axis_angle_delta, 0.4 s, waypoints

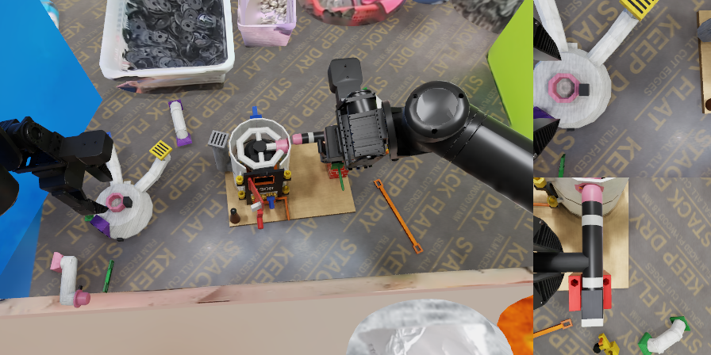R 524 -137 169, 30 1 -95, 12 -99 2, 21. L 463 335 109, 0 -26 -97, -100 -3 1, 61. Camera 146 3 873, 42 0 -91, 0 -100 0

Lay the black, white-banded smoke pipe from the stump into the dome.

right position: -0.3 -0.1 -1.4; rotation: -0.45 0.87 0.19 0.7; gripper: 0.0
left position: 0.0 0.0 0.0; rotation: 0.11 -0.71 -0.70 0.1; gripper: 6.2
